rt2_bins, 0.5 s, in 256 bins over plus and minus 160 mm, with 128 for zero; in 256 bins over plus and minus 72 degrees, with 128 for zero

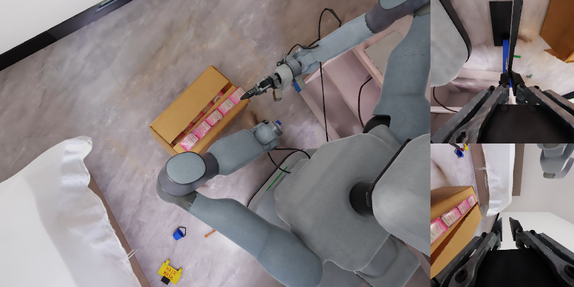R 400 -117 460, 33 94 -6, -2 7 100, 17. L 221 -156 290, -6 -45 -89, 99 -14 0, 6. Camera 289 177 1285, 9 -10 -99, -75 -66 0

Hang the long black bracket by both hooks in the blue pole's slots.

0 128 128 128 128 128 128 211 127 123 128 128 128 128 255
